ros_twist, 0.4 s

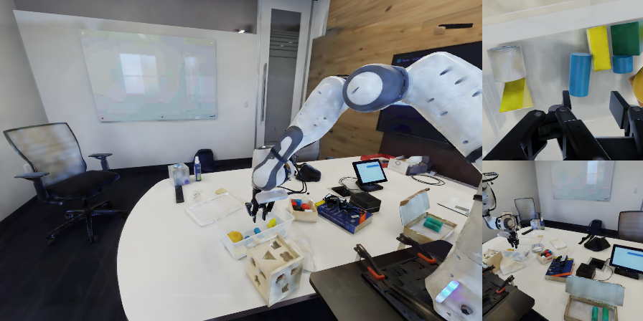R 546 310 103, -2 1 -100, -7 100 1, 44. Camera -149 619 671, 90 -28 -35, -29 -96 2

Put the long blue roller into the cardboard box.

twist: {linear: {x: 0.000, y: -0.001, z: -0.014}, angular: {x: 0.00, y: 0.00, z: -0.01}}
gripper: {position: 0.044}
